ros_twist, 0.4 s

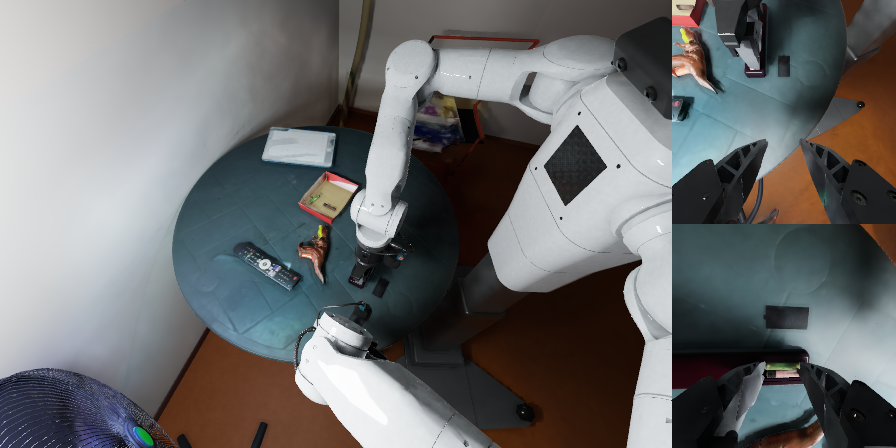R 345 -8 28, 4 8 -100, 43 90 9, 44. L 367 176 85, -16 -34 -93, -90 44 0, 40. Camera 398 336 753, 3 -57 -82, -100 -5 0

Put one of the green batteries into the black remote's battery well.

right_twist: {linear: {x: -0.001, y: -0.002, z: 0.004}, angular: {x: 0.11, y: -0.05, z: 0.01}}
right_gripper: {position: 0.033}
left_twist: {linear: {x: 0.000, y: 0.000, z: 0.000}, angular: {x: 0.00, y: 0.00, z: 0.00}}
left_gripper: {position: 0.040}
